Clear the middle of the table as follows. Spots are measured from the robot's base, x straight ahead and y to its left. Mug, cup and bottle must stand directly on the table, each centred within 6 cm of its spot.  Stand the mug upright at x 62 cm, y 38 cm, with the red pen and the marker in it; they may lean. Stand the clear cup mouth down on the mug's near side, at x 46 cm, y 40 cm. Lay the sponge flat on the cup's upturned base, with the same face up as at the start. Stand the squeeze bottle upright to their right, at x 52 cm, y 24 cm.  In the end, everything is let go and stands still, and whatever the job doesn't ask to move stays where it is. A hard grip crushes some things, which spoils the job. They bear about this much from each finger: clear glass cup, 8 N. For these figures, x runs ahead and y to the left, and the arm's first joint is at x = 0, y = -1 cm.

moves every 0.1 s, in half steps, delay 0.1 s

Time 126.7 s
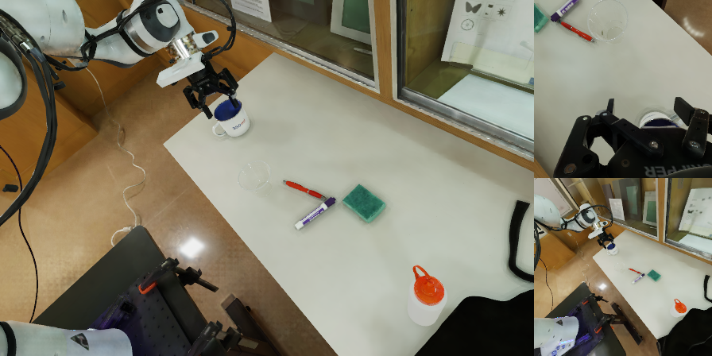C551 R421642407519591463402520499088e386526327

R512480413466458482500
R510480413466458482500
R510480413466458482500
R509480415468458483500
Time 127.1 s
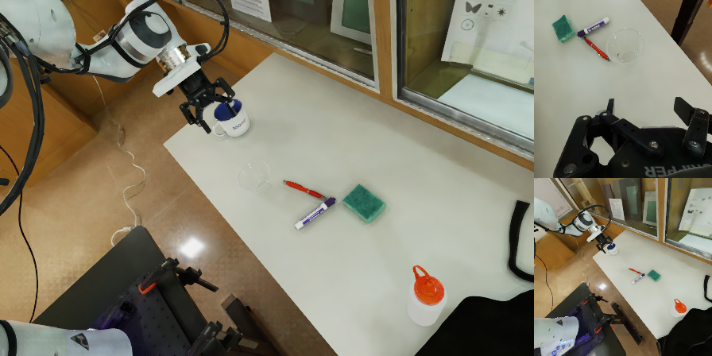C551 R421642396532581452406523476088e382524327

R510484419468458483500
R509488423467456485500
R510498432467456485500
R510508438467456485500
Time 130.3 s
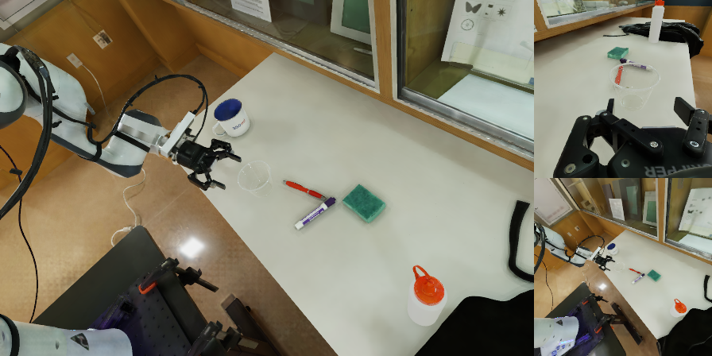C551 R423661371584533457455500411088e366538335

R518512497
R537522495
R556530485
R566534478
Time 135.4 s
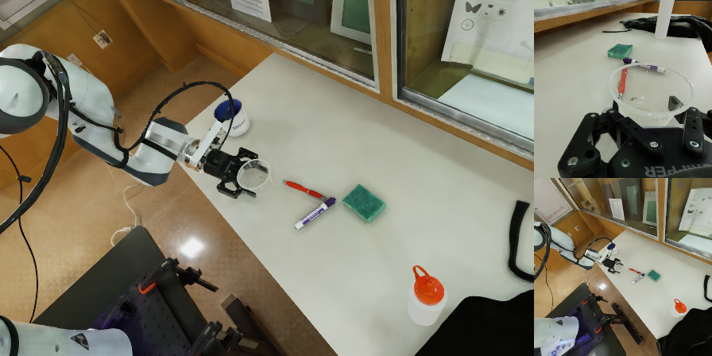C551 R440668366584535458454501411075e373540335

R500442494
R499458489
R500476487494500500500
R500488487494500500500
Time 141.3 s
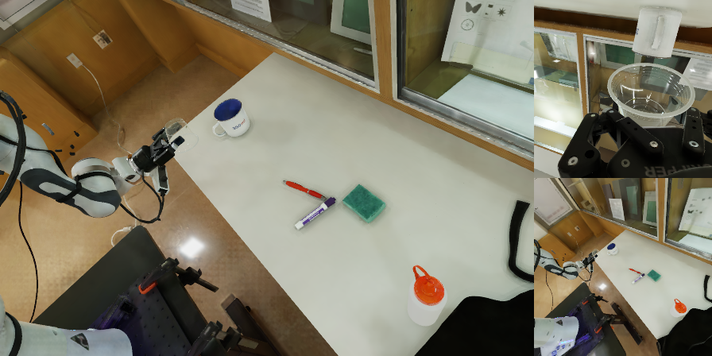C551 R383646412590482539463510592075e333551332

R496546507517504499500
R496542505513504498500
R494540504513504500500
R495540503511504499500
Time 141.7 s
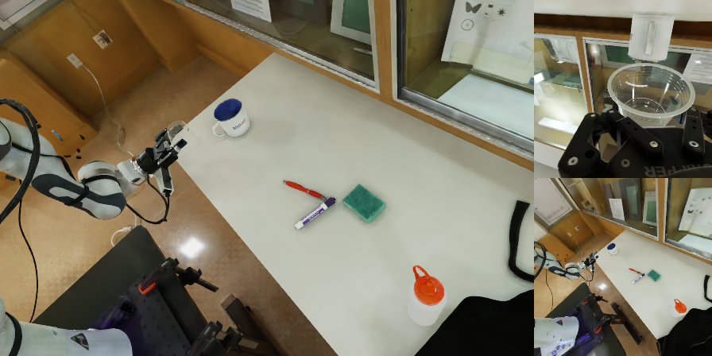C551 R382649413591480537463505593075e332558332

R493540502511504499500
R494534500509502499500
R496530499507502498500
R497524497505502497500
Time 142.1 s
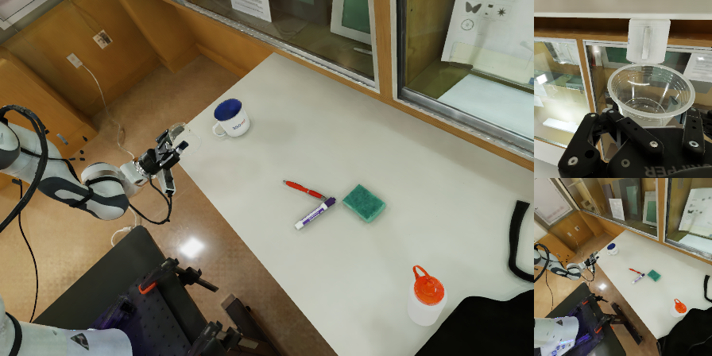C551 R382651413591478536463502593075e332561333

R499522497
R499520497
R499520497
R499516497
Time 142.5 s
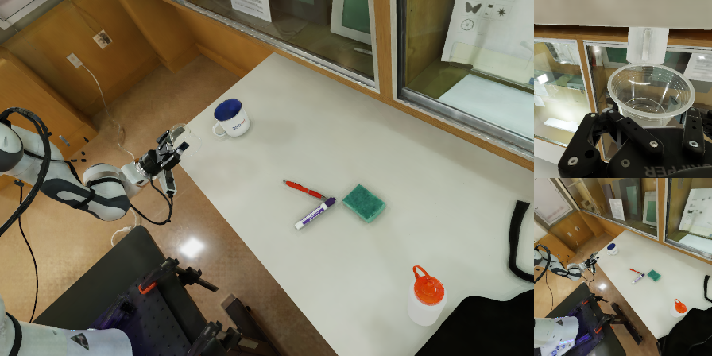C551 R382653413591478535464501593075e332563332

R498510499
R500504500
hold
hold
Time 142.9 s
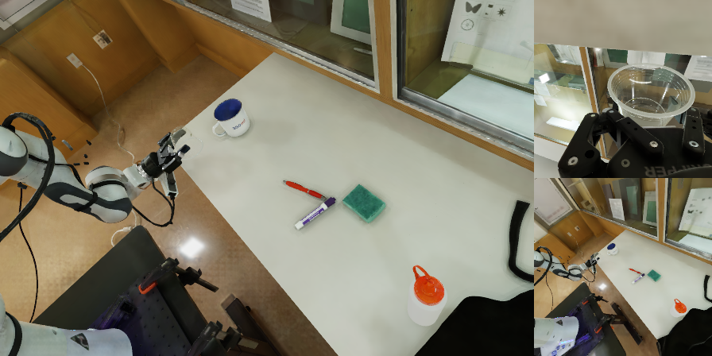C551 R381654413591477535464501593075e331566332

R502496501
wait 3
R501512498
R501526498
R500526500
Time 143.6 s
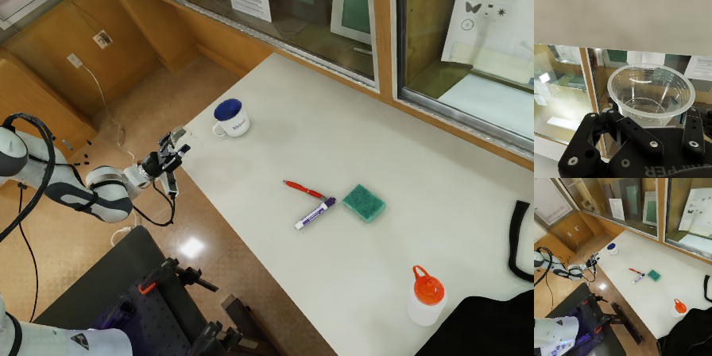C551 R381654413591477535464501593075e331567332

R500532500
R499536502
R499536504
R499528504
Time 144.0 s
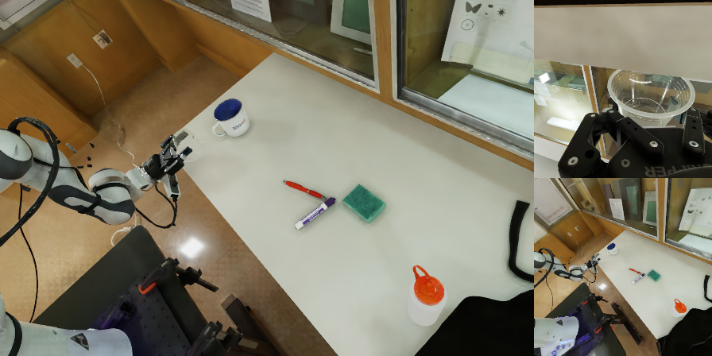C551 R382658412591476535464501593075e331570332

R499526504
R499526504
R501526504
R501528504
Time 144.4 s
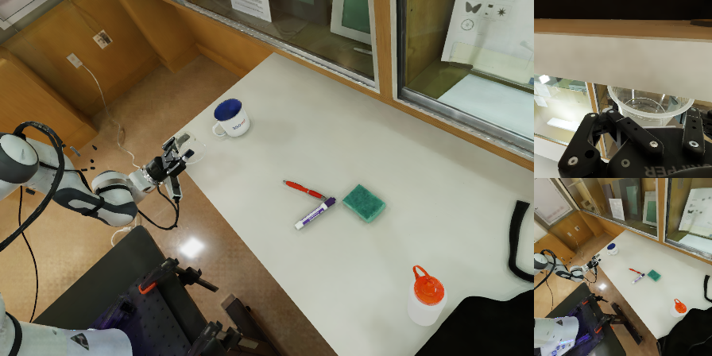C551 R381661413591476535464501593075e331573332

R501526503
R501520503
R501516503
R501510504
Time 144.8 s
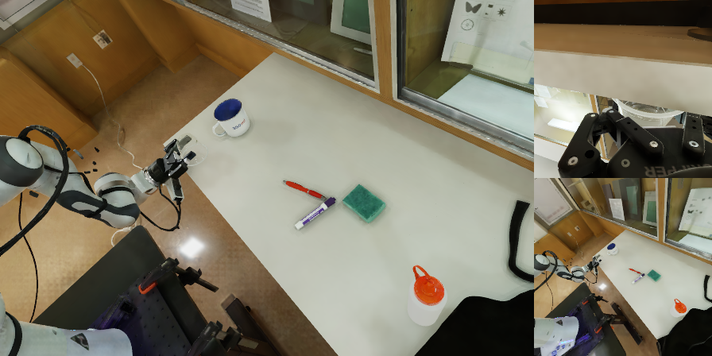C551 R381663412591476535464501593075e331575331

R501508504
R501508503
R501508503
R501508503
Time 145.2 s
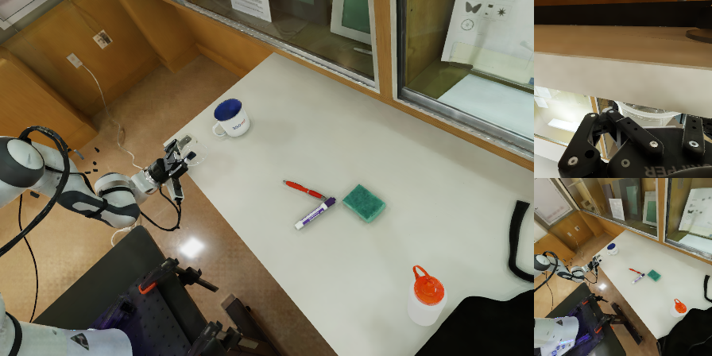C551 R381663413591477535464500593075e331575331

R501506503
R502504501
hold
hold
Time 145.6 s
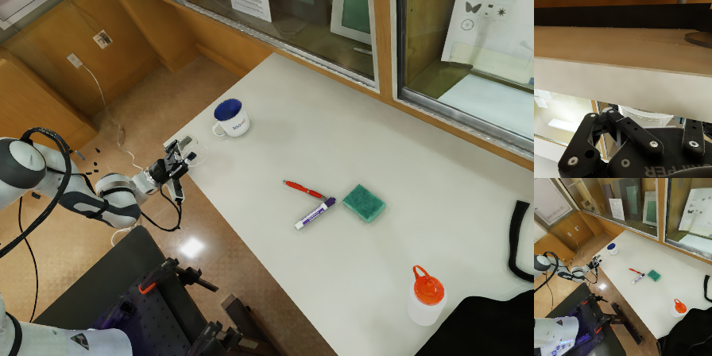C551 R381664413591477535464500593075e331576331

hold
hold
hold
R500500500499500502513
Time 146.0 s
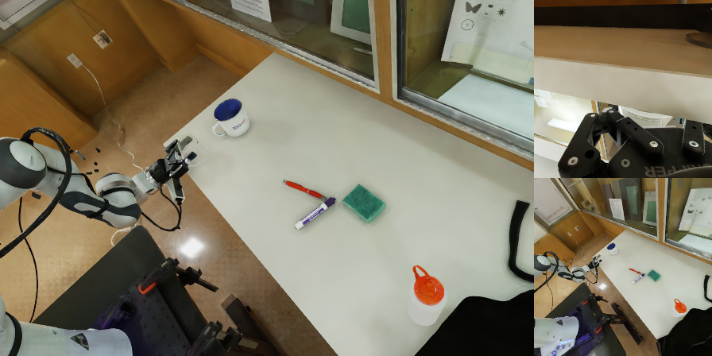C551 R382664413591477535464501593075e332576331

R500500500499500502513
R499500502499500502511
hold
R500470500
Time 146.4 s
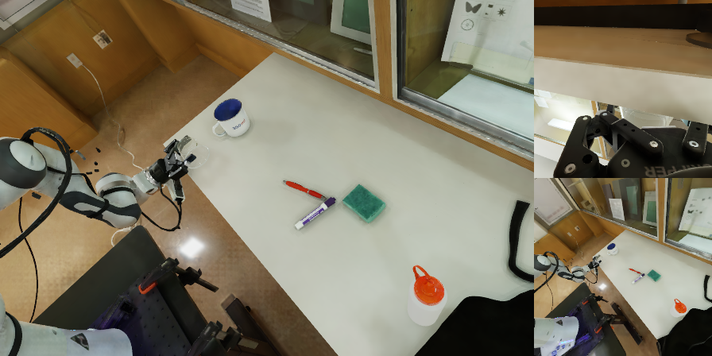C551 R382664413591477535464501593088e332575331

R500440500
R508410494502502507500
R515386486501504509500
R537372472504510520500
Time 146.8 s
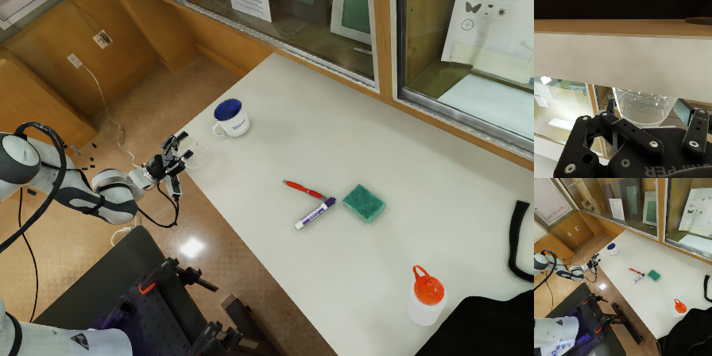C551 R382656414591477533465499594088e332568332

R554370457506512532500
R564392445506512538500
R569412438508512539500
R571436431508512539500
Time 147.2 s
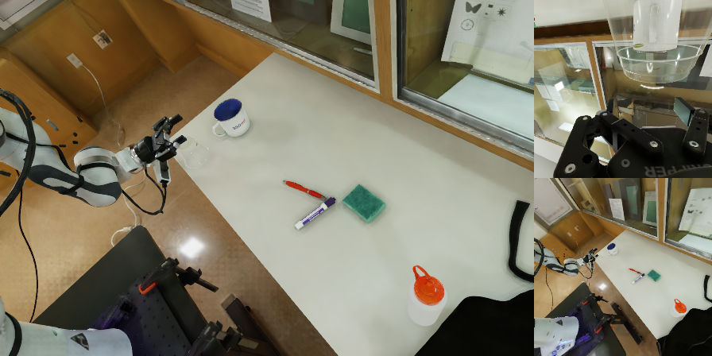C551 R389639412596488525474492596088e335548332

R570456428507510536500
R567468430508510532500
R565466431511508529500e394426419
R557466430513508525500e403440424
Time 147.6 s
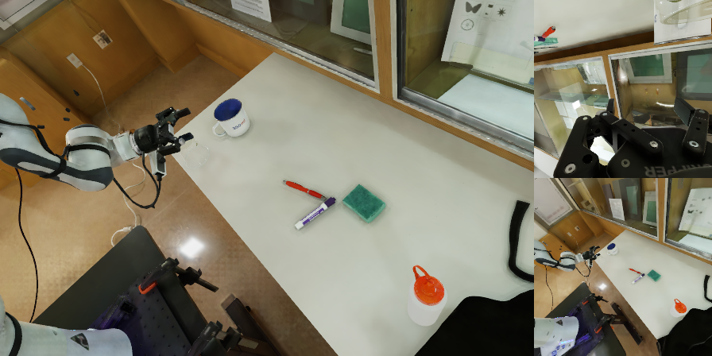C551 R402635406598506517484486598088e334533327

R554468432513508523500
R563478430513510525500
R574484430511514529500
R578486429511516529500
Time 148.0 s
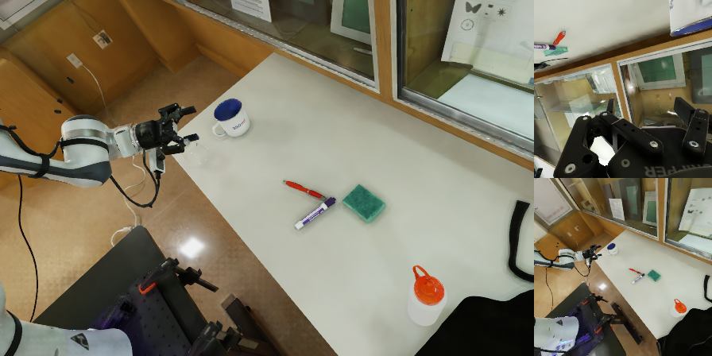C551 R410633400598516514489480597088e326527320

R574488430511516531500e516442471
R569488430511516531500
R563488430511514531500
R561490430511514531500
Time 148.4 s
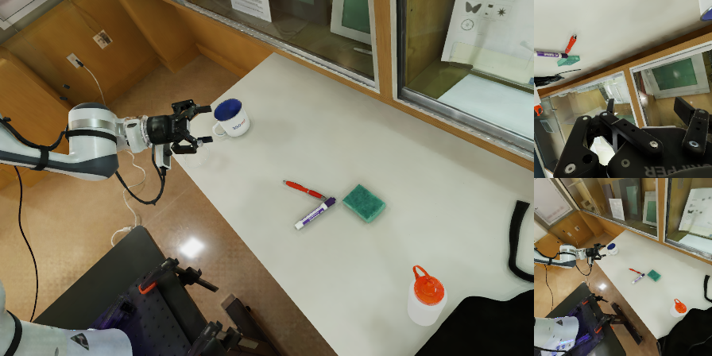C551 R422632393596528508499475597088e328522318

R561494430511516531500e529446476
R563496430510516533500e532452481
R565498431510516533500
R562498432509516530500
